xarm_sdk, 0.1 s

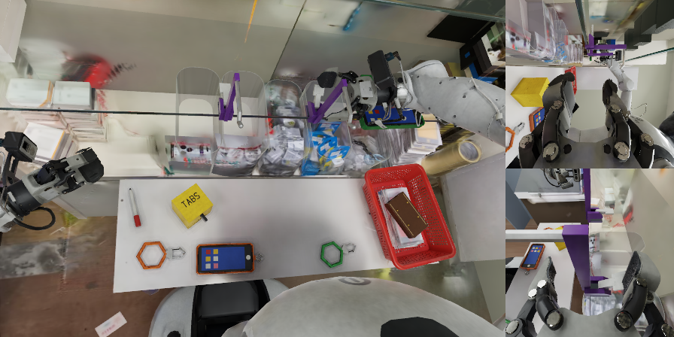R 513 -111 315, -2 97 -24, 100 3 0, 99. L 383 364 242, 57 -82 0, 0 0 100, 36. Camera 139 197 855, 34 -23 -91, -7 -97 22
right.set_servo_cartesian([512.9, -111.3, 314.8, 179.9, -76.2, 91.5])
right.set_gripper_position(703)
left.set_servo_cartesian([383.3, 364.3, 242.1, 90.2, -0.2, 34.7])
left.set_gripper_position(258)

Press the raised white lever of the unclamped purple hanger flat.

right.set_servo_cartesian([516.6, -110.4, 297.5, 181.1, -76.0, 90.7])
right.set_gripper_position(707)
left.set_servo_cartesian([383.4, 364.4, 242.2, 90.1, -0.2, 34.7])
left.set_gripper_position(263)
